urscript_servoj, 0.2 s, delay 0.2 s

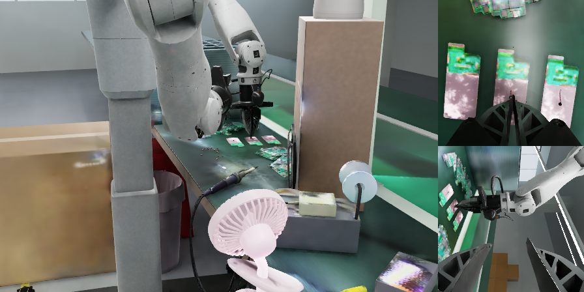R joints -70 -15 -4 -115 -58 9 -47, 221 -54 219, 49 87 -1, 1 1 100, 47. L joints 5 -50 50 -88 -52 23 -21, 361 208 19, 1 -14 -99, -99 -12 0, 3. Camera -35 -1157 450, 20 93 -31, 98 -21 0
servoj([-1.2211, -0.2653, -0.0686, -2.0051, -1.0052, 0.1624, -0.8194]) # right
rq_move(109) # right
servoj([0.0817, -0.8688, 0.8757, -1.5345, -0.9012, 0.3937, -0.3619]) # left
rq_move(247) # left

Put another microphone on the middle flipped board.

servoj([0.0885, -0.8755, 0.8750, -1.5246, -0.9012, 0.3904, -0.3629]) # left
rq_move(212) # left
